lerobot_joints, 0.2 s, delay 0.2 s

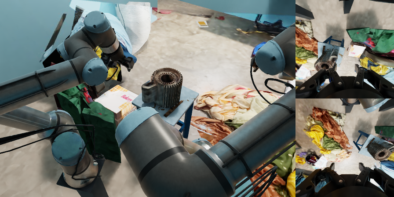R joints 44 -127 110 -94 -71 -41, 369 -371 417, 47 -2 -88, 3 100 0, 88. L joints 47 -123 123 -111 -76 -31, 389 211 314, 42 -5 -90, 16 99 2, 69. Camera -310 -88 901, 66 17 -73, 25 -97 0
{"right_j1.pos": 43.9, "right_j2.pos": -126.8, "right_j3.pos": 109.7, "right_j4.pos": -93.9, "right_j5.pos": -71.0, "right_j6.pos": -40.5, "right_grip.pos": 100, "left_j1.pos": 46.6, "left_j2.pos": -123.0, "left_j3.pos": 122.6, "left_j4.pos": -110.6, "left_j5.pos": -75.5, "left_j6.pos": -31.2, "left_grip.pos": 79}

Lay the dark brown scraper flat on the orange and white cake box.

{"right_j1.pos": 43.9, "right_j2.pos": -126.8, "right_j3.pos": 109.7, "right_j4.pos": -93.9, "right_j5.pos": -71.0, "right_j6.pos": -40.5, "right_grip.pos": 100, "left_j1.pos": 35.8, "left_j2.pos": -111.6, "left_j3.pos": 127.4, "left_j4.pos": -124.2, "left_j5.pos": -75.6, "left_j6.pos": -34.6, "left_grip.pos": 64}
